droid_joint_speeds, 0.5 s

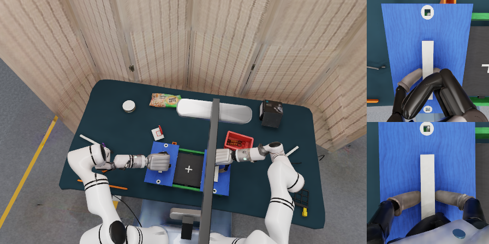R joints 67 -86 -12 -35 -143 76 59, 338 -132 93, -34 3 -94, 8 100 0, 18, tips 14 96 115, 4 117 149, -8 77 94, -25 82 78, -43 75 77. L joints -67 -77 30 -74 108 73 29, 354 145 95, 10 -1 -100, -6 -100 1, 17, tips 17 96 113, 44 113 140, 34 76 79, 51 74 70, 61 80 51. Camera 14 26 1205, 46 3 -89, 10 -99 2

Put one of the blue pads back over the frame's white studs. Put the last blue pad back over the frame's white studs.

[-0.02, -0.07, 0.00, 0.10, 0.00, 0.03, 0.01, 1.00, 0.000, 0.000, 0.000, 0.000, 0.000, 0.000, 0.000, 0.000, 0.000, 0.000, 0.000, 0.000, 0.000, 0.000, 0.000, 0.03, -0.06, 0.00, 0.06, -0.01, 0.00, 0.00, 1.00, 0.000, 0.000, 0.000, 0.000, 0.000, 0.000, 0.000, 0.000, 0.000, 0.000, 0.000, 0.000, 0.000, 0.000, 0.000]
